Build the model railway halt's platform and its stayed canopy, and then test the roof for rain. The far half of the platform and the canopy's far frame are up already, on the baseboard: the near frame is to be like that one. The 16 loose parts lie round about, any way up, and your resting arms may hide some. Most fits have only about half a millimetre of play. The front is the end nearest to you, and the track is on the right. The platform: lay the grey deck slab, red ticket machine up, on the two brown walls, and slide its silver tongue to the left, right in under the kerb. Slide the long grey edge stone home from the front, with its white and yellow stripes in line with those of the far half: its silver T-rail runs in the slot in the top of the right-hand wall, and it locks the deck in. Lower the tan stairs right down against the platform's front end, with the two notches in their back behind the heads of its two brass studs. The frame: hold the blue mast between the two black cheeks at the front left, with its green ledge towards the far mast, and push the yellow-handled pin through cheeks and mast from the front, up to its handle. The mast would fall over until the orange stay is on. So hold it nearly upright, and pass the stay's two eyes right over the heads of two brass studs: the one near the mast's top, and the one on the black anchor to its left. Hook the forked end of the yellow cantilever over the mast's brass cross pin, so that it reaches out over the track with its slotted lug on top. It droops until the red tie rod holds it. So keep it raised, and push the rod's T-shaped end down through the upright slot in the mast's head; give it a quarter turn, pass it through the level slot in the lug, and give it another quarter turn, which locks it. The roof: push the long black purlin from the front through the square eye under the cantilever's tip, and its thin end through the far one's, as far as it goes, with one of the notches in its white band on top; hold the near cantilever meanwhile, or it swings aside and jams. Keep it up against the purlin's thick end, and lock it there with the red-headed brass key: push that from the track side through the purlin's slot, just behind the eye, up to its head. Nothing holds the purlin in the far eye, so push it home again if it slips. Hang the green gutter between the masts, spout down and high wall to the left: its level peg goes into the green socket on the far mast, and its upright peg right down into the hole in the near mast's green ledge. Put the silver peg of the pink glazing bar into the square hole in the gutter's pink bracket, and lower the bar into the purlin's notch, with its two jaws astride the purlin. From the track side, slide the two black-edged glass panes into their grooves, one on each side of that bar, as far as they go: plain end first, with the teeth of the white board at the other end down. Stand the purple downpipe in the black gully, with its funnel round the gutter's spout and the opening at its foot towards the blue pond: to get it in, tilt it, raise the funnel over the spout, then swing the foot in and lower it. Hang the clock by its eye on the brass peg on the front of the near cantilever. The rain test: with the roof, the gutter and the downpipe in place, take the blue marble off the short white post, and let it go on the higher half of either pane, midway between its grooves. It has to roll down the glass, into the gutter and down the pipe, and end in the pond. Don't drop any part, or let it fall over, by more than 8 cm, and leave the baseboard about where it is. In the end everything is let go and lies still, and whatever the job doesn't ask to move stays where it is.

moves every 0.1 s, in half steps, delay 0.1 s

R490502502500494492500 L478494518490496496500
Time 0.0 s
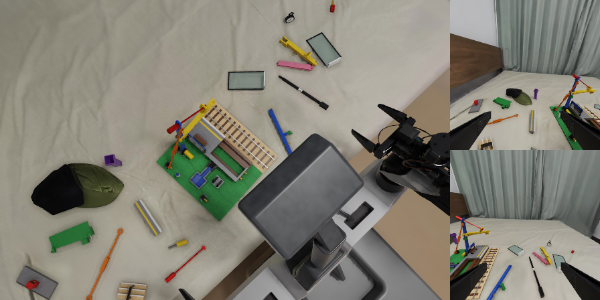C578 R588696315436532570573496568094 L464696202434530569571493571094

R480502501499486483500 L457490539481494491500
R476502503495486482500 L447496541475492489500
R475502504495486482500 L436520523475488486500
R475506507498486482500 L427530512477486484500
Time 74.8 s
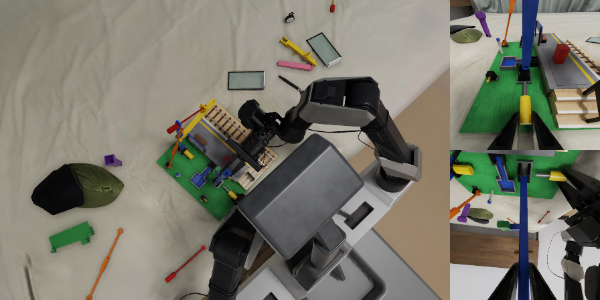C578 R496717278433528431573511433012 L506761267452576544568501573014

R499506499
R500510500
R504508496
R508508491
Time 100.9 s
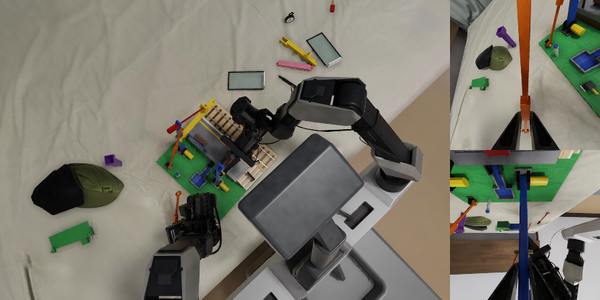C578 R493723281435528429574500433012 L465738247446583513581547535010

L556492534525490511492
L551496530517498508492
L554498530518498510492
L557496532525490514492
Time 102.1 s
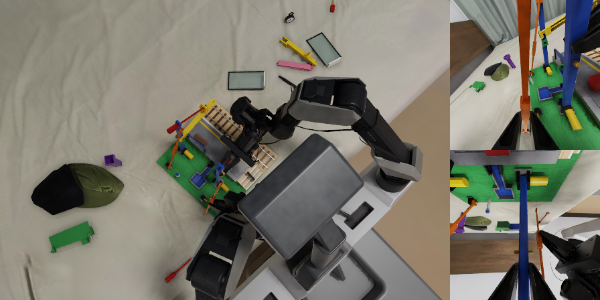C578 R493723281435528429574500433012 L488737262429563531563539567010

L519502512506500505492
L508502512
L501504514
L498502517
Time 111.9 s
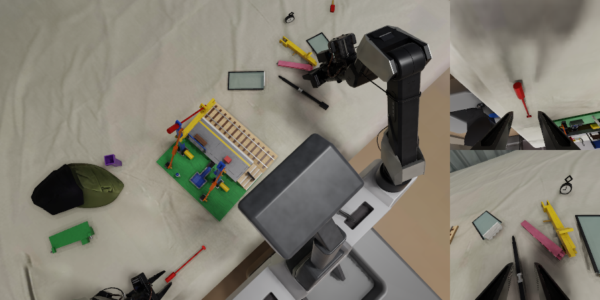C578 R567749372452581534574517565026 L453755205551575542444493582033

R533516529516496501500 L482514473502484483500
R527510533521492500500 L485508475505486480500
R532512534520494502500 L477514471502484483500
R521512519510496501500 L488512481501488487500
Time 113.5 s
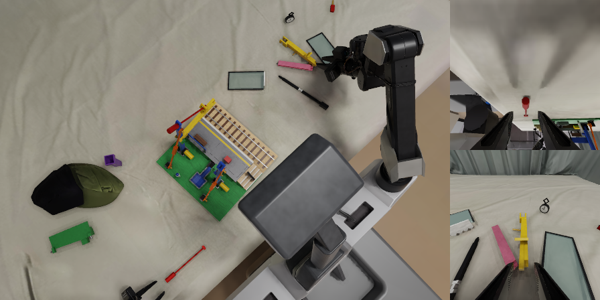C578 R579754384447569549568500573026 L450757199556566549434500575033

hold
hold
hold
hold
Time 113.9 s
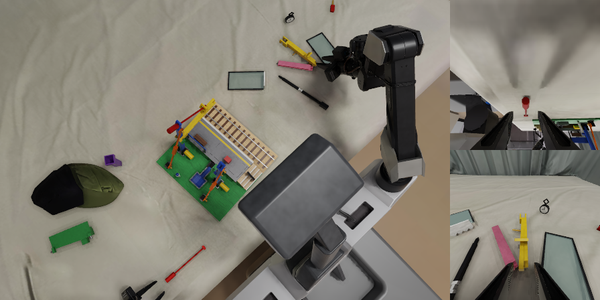C578 R579753385447569550568499573026 L450757199557566549434500575033

R488512511496498496500 L512510511
R478522518491498492500 L521518519
R474524517490500493500 L528518523
R481516507493498496500 L519510517
R487516502494500497496 L516510515
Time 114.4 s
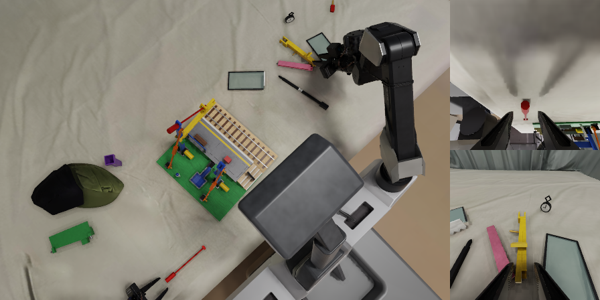C578 R575756388449572547567499574026 L452760201556567548434500576033

R490516505 L515512513
R490518502 L518512513
R492514500 L515508511
R493514499 L513508509
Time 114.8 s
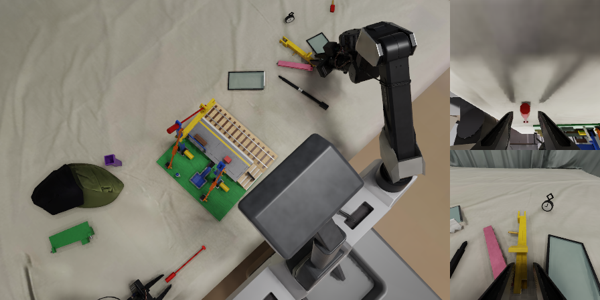C578 R574758390450573547567499574023 L454762203556567548434500576033

R492514500 L512510511
R490516502 L513510512
R492514500 L513508509
R494510497496500499478 L510504507501500499467
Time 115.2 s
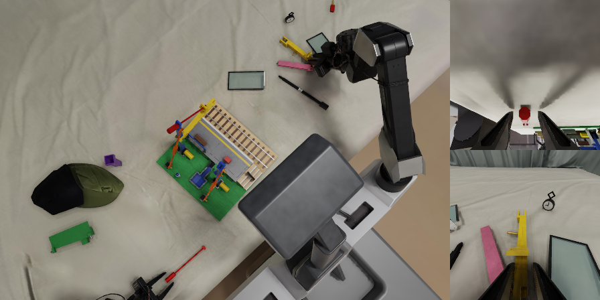C578 R573760391450573547567499574023 L456764204556567548435500576033

R497508495496500499478 L506500505501500499467
R498506496497500500487 L504500504500500497482
R498506496497500500487 L503500503500500497488
R498504496496500499487 L503500503500500500488
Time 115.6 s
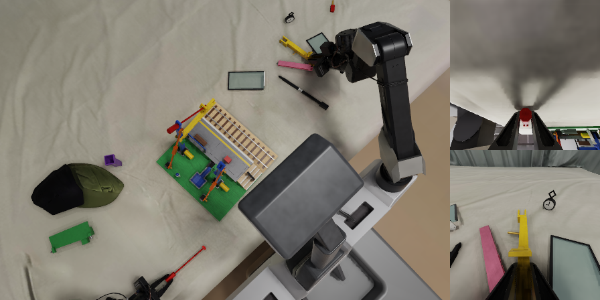C578 R573760391450573546567499574015 L456764205556567549434500576013

R500506494 L503500503500500500488
R500504494
R498504496
R498504496
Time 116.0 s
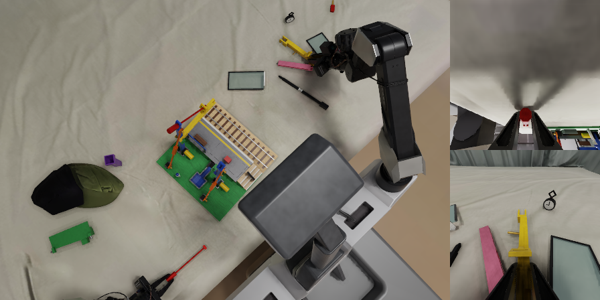C578 R572760391450573546567499574015 L456764205556567549434500576013

R500504494
R501504496
R501502496
R500502497
R500502497
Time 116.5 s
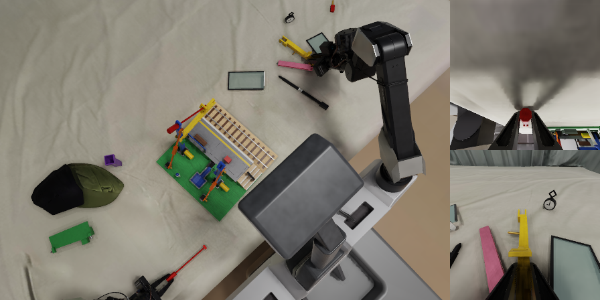C578 R572760391450573546567500574015 L456764205556567549434500575013

hold
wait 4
R498468493500498500490 L500466500501500501490
R497434489500494500490 L499430501502502504490
R480428477504482501490 L498422517509504516490
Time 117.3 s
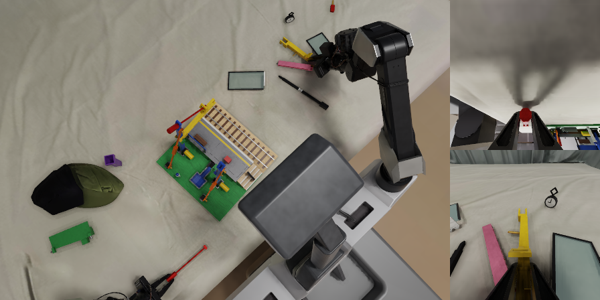C578 R573759387451577540566503575015 L457759205557566549435500576013

R460432472512472505490 L497432530516504527490
R468452479510478504490 L503452527512504522490
R466460472507476504490 L506452527514506523490
R459456465509468505490 L506446532517506526490
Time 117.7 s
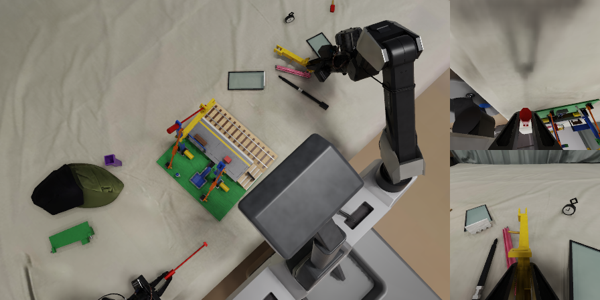C578 R567752379444576532553503585015 L457749210547570553438483577013

R468462476509478505490 L506456524512506519490
R466460478509478505490 L503454527512506522490
R461458465509470502490 L506448532517506526490
R465460476509476505490 L507456525514506521490
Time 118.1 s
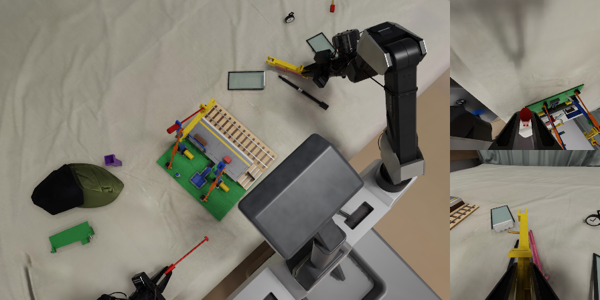C578 R562749371439576523538503592015 L458741215540571558443470577013

R463458478510476507490 L506454527512506522490
R461460465509470505490 L506448532517506526490
R466462475507478504490 L508454526515508522490
R465460476509478505490 L507454525514506521490
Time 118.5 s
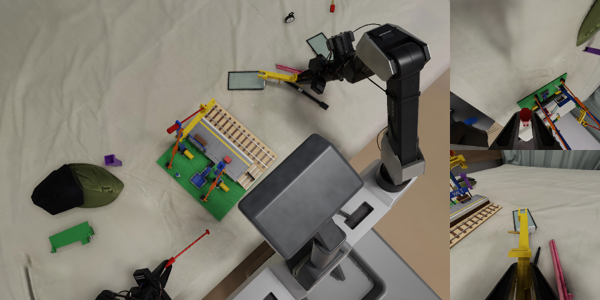C578 R555744361434575510520504598015 L459732221531571564454453575013

R457458467509470505490 L507448531515506525490
R465462476509476505490 L507456525514506521490
R463460478510476507490 L508454526514508523490
R459460465507470507490 L509450529517508526490
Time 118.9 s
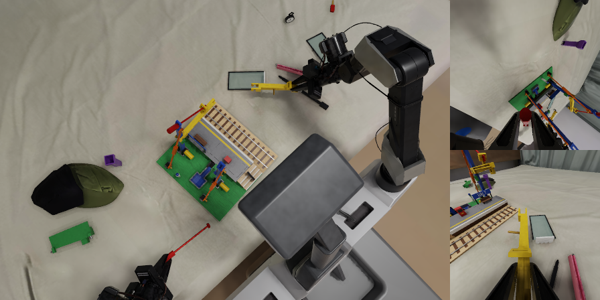C578 R550740353434575499502504600015 L460724226524569569462441572013

R462464477507478507490 L508458524512506522490
R462462477509478508490 L508456524512506522490
R460460464507470507490 L510448531517508526490
R463464475507476507490 L508458524514506521490
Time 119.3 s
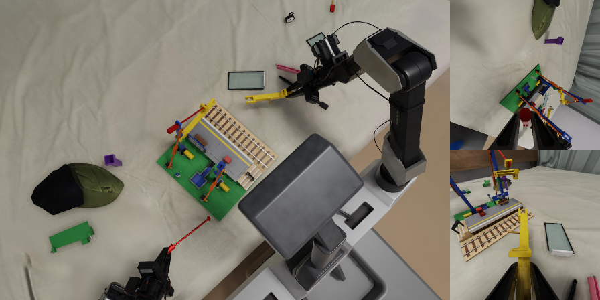C578 R545737345434574488486504599015 L461717231517566574473431568013

R460462475509478508490 L511456523514508521490
R457462464507470507490 L509448529515508525490
R463466475507478507490 L508456524514506521490
R462466477507478507490 L510454525515506522490
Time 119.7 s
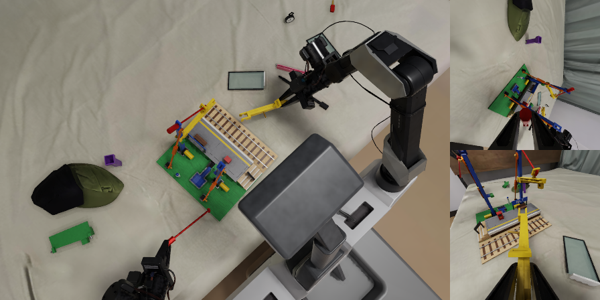C578 R537732336436573475466504594015 L462707237510560580489421560013

R460464464507470507490 L510448531517506526490
R462466474507478507490 L510456525514508521490
R460466472506478508490 L513454525514508521490
R457466461506470508490 L509448529515506525490
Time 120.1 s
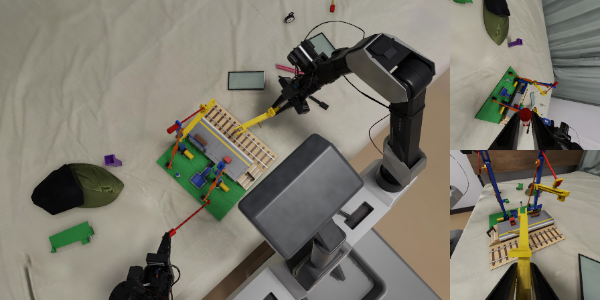C578 R533728328442573464451504587015 L463700241503554584502416554013

R463472472506478508490 L511454526515508519490
R462472471505478507490 L511454526515508519490
R461468465506472505490 L509452529515506525490
R460470472506478508490 L510456525514508521490
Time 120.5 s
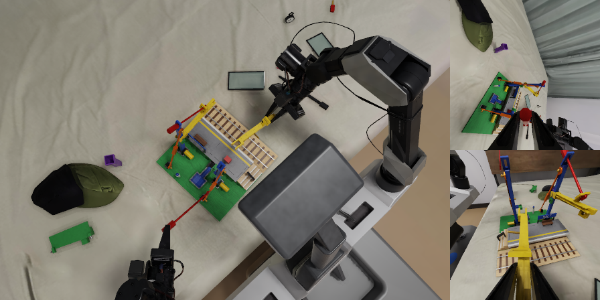C578 R527723319449573454435503576015 L464691247498546589517413545014

R465478476505484507490 L514464523511508515490
R466484478503486505490 L511470523511504515490
R465484479505486507490 L513470525511506515490
R471486485505488507490 L512478519508506512490
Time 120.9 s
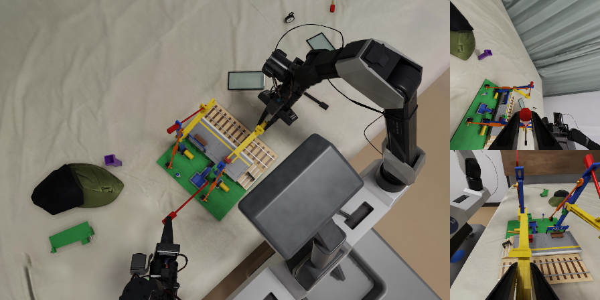C578 R522721313454573449428503569015 L466684251497539592528412538014

R478488494505494507490 L506486511505504507490
R480494498505500507490 L508500510
R482496500503502505490 L509506511
R479498500503500508490 L512510511
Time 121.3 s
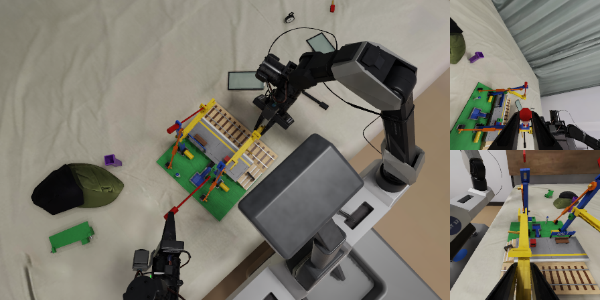C578 R521721310456573447426504567015 L468682254497536593532412535014

R475498501505500510490 L512512511
R475498501505502510490 L512512511
R476496503506502508490 L512512511
R479494505506502508490 L507508507
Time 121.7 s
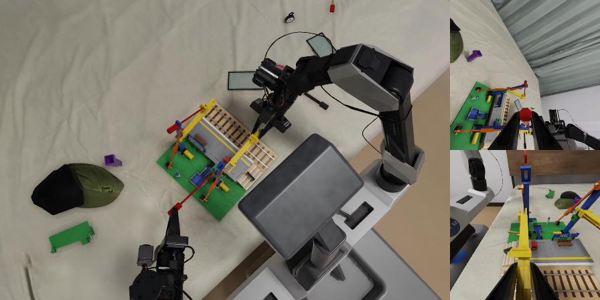C578 R519722308456572447425504566015 L469684256497536593532412535014

R481492510505502510490 L503506503
R484490512505502510490
R485490514505502510490
R485490514505502510490
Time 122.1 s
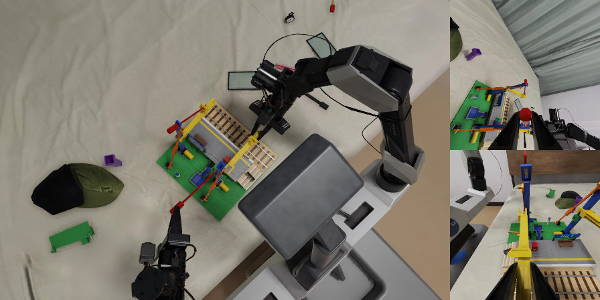C578 R518723307456573447425504566015 L470684256497536593532412535014

R485490514506502508490
R489492509503502505490
R492494506
R495498506
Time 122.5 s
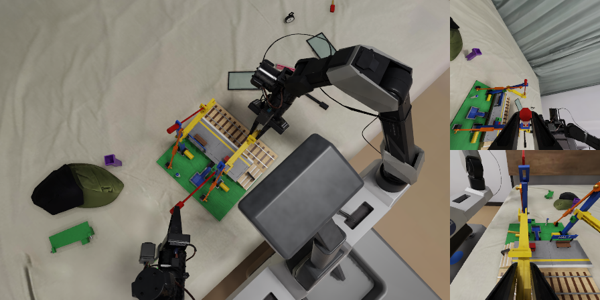C578 R517722308455572448426501567015 L470684256497536593532412535014

R499498504
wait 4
R497496500503500500490
R496492502505498497490
R491494498
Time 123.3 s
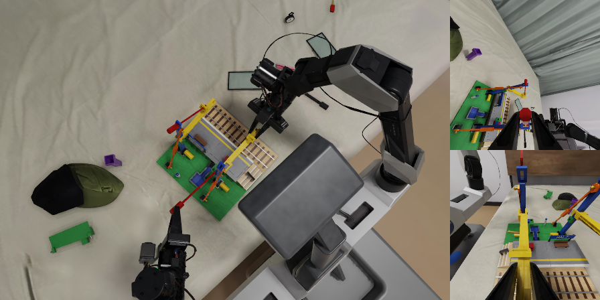C578 R516722309454573449426500567015 L470684256497536593532412535014

R492498488
R496504483
R495504485
R492502485
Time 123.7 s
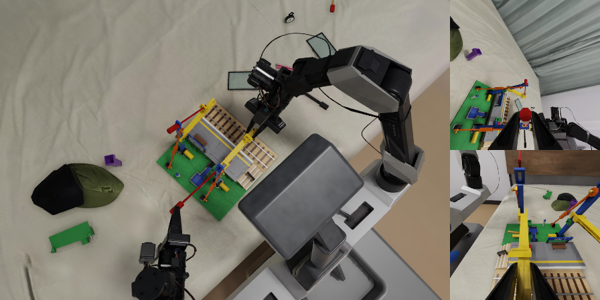C578 R515721308454574450426499567015 L470684256497536593532412535014

R489502485
R492502490
R497502495
hold
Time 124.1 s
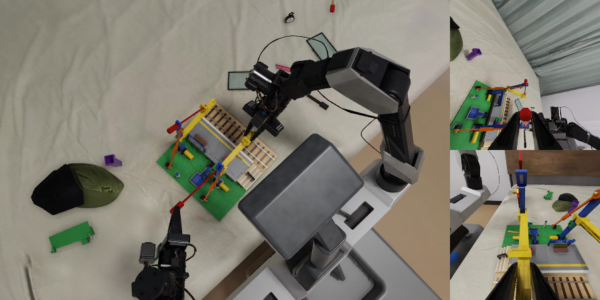C578 R513721306454574450426499567015 L470684256497536593532412535014

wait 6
R500502497
R498504496
R495506493
R495506493
R497506495
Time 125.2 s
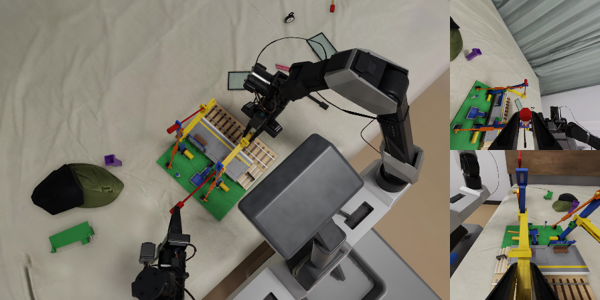C578 R512721305454574450425499567015 L470684256497536593532412535014

R498506496
R499508499
R500512500
R501512501
